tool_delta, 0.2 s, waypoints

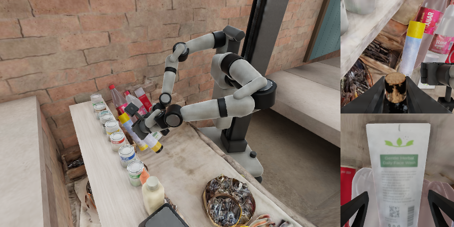R -122 683 838, -25 88 39, -56 20 -81, 76. L -151 495 620, -58 54 61, 56 -28 78, 25. Camera 770, 0 56 83, 100 0 0

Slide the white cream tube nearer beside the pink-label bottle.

R502500515499500500500 L500500500500500500475
